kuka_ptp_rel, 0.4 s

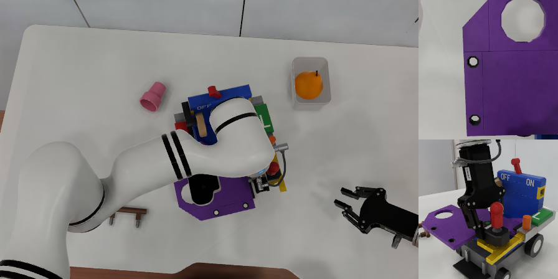R joints -11 91 -87 -75 -70 -74 80, 285 -243 144, 46 74 -50, 85 -53 0, 22. L joints -84 -113 124 57 112 79 10, 333 -78 142, 6 -20 -98, 98 21 1, 34. Camera 160 18 920, 30 1 -95, 2 -100 0

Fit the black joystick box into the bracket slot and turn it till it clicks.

R: GRIP(23.0)
L: PTP_REL {A1 -0.16, A2 0.16, A3 1.88, A4 -0.77, A5 -1.27, A6 -1.72, A7 0.09}
L: GRIP(0.0)
